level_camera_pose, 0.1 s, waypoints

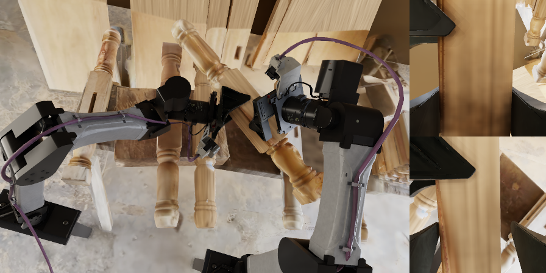R 263 524 304, -36 75 56, 81 -5 58, 87. L 216 557 345, 100 -4 -8, 5 100 3, 66. Camera 850, 19 90 40, 98 -21 0
R566631326464575556581495558087 L554639336600496492505600503066

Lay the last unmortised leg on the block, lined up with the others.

R568622320459567561580495560087 L554643337600498493502600502025
